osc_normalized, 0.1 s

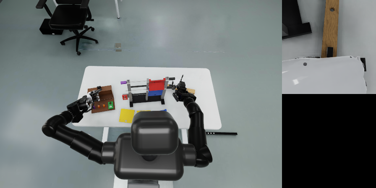R 604 -216 40, 15 48 -87, 99 -15 9, 31, tips -54 112 197, -55 179 187, -64 128 153, -84 130 144, -104 131 134. L 478 370 167, 88 -46 -12, 26 67 -70, 41, tips 39 120 193, 43 186 194, 56 130 159, 76 134 150, 96 137 141. Camera -93 30 1190, 47 2 -88, 3 -100 -1

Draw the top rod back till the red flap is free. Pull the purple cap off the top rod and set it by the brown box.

[-0.005, -0.033, 0.073, 0.000, 0.000, 0.000, 0.25, 0.000, 0.000, 0.000, 0.000, 0.000, 0.000, 0.000, 0.000, 0.000, 0.000, 0.000, 0.000, 0.000, 0.000, 0.000, 0.000, 0.000, 0.000, 0.000, 0.000, 0.000, 0.17, 0.000, 0.000, 0.000, 0.000, 0.000, 0.000, 0.000, 0.000, 0.000, 0.000, 0.000, 0.000, 0.000, 0.000, 0.000]
